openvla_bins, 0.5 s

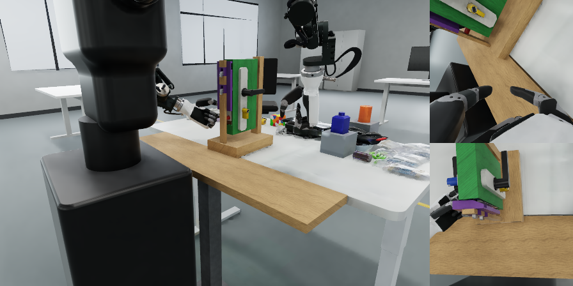R 211 -70 820, -59 43 68, 72 67 20, 23, tips -3 114 203, -4 158 209, -13 120 143, -34 125 145, -52 130 146. L 34 -139 1076, 89 -21 -39, 43 63 64, 10, tips 11 120 204, 12 152 207, 20 120 144, 41 126 145, 59 131 145. Camera 348, -1 -95 -30

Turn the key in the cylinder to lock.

128 128 128 128 128 128 64 128 128 128 128 128 128 128 128 128 128 128 128 128 128 128 128 128 128 91 117 164 0 128 128 128 128 128 128 128 128 128 128 128 128 128 128 128
